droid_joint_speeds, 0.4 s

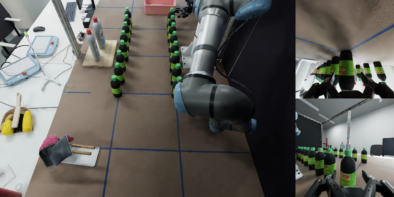R joints -40 -115 90 -27 -25 88, 165 -449 119, 85 52 -4, 52 -85 0, 88. L joints 32 -63 -93 -224 -28 173, 177 447 105, 51 -70 -50, 81 59 0, 88. Camera 381 1143 993, 2 -58 -81, -100 -2 0

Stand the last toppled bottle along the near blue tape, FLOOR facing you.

done
